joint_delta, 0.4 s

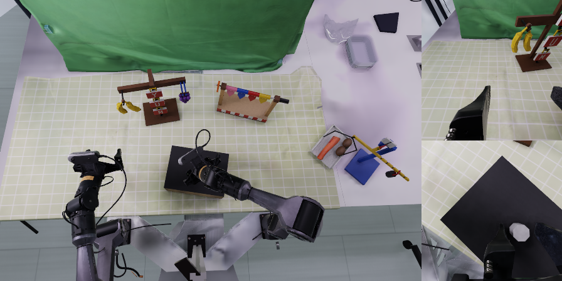R joints 58 89 -61 -19 41 35, 206 -8 124, 31 22 -92, 56 -83 0, 51. L joints 13 43 -27 -28 25 33, 255 313 192, 82 0 -57, 0 -100 1, 96. Camera 22 1 1045, 30 -7 -95, -4 -100 6

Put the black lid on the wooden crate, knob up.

R393402496573537382510 L500500500500500500501
